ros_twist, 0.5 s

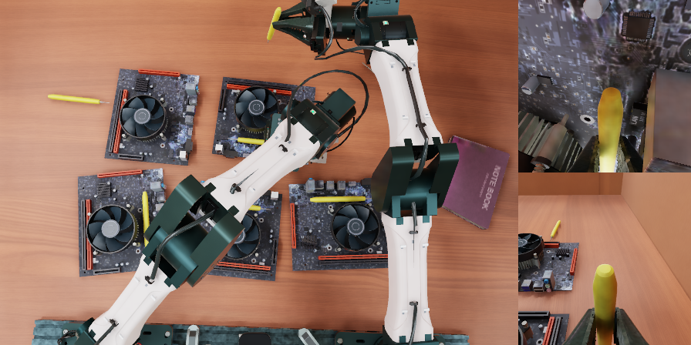R 589 -26 153, 11 97 -21, 99 -11 2, 10. L 394 -18 24, 25 33 -91, -97 8 -24, 10. Camera 148 1 863, 21 0 -98, 4 -100 1

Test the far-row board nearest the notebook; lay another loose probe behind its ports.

right_twist: {linear: {x: 0.000, y: 0.000, z: 0.000}, angular: {x: 0.00, y: 0.00, z: 0.00}}
right_gripper: {position: 0.000}
left_twist: {linear: {x: 0.002, y: -0.003, z: 0.052}, angular: {x: -0.05, y: -0.06, z: 0.00}}
left_gripper: {position: 0.025}
